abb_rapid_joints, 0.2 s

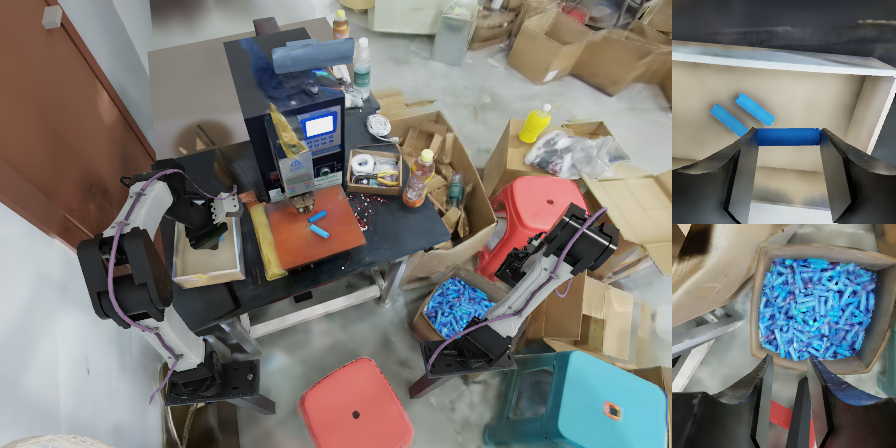R joints -50 124 32 38 -13 -2, 241 -527 -121, 54 -29 -79, -64 -75 -16, 28. L joints 7 102 79 -63 25 84, 338 301 97, 10 -41 -91, -98 -21 -2, 49. Camera -150 12 887, 53 -4 -85, -10 -100 -2
T_ROB_R: MoveAbsJ [-49.7,124.0,31.9,37.8,-12.7,-2.0], vmax, fine, tool0;
T_ROB_R: g_MoveTo 28.1;
T_ROB_L: MoveAbsJ [6.5,102.2,78.9,-63.2,24.6,83.7], vmax, fine, tool0;
T_ROB_L: g_MoveTo 49.4;

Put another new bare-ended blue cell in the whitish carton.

T_ROB_R: g_MoveTo 27.9;
T_ROB_L: MoveAbsJ [6.8,101.9,78.1,-63.7,27.0,83.9], vmax, fine, tool0;
T_ROB_L: g_MoveTo 35.8;
